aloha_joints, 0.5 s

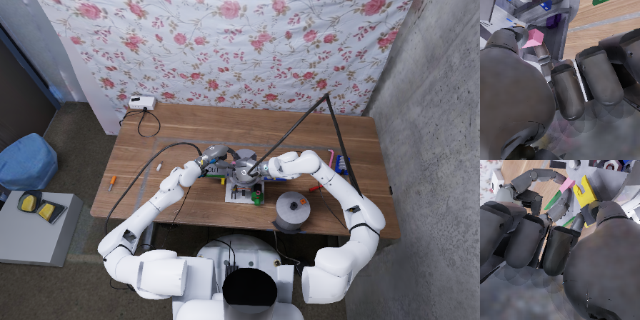R joints -7 -48 -46 -119 -62 59 26, 471 5 210, 65 -1 -76, -2 -100 -1, 10, tips -53 -154 225, -53 -172 227, -21 -142 134, -1 -145 130, 17 -145 120. L joints 41 51 32 -114 9 11 -13, 543 52 164, -1 -51 -86, 100 -4 1, 10, tips -71 157 212, -72 176 213, -35 150 115, -15 151 116, 7 157 113. Camera -93 26 1264, 51 0 -86, 5 -100 2
[0.722, 0.886, 0.556, -1.992, 0.157, 0.192, -0.224, 0.10, -0.071, 0.157, 0.212, -0.072, 0.176, 0.213, -0.035, 0.150, 0.115, -0.015, 0.151, 0.116, 0.007, 0.157, 0.113, -0.120, -0.835, -0.796, -2.081, -1.080, 1.027, 0.455, 0.10, -0.053, -0.154, 0.225, -0.053, -0.172, 0.227, -0.021, -0.142, 0.134, -0.001, -0.145, 0.130, 0.017, -0.145, 0.120]

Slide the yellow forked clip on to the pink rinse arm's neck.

[0.722, 0.886, 0.557, -1.992, 0.157, 0.192, -0.224, 0.00, -0.071, 0.157, 0.213, -0.072, 0.177, 0.213, -0.035, 0.150, 0.115, -0.015, 0.151, 0.116, 0.007, 0.157, 0.113, -0.109, -0.804, -0.823, -2.030, -1.155, 1.037, 0.403, 0.00, -0.053, -0.154, 0.225, -0.053, -0.172, 0.227, -0.021, -0.142, 0.134, -0.001, -0.145, 0.130, 0.017, -0.145, 0.120]
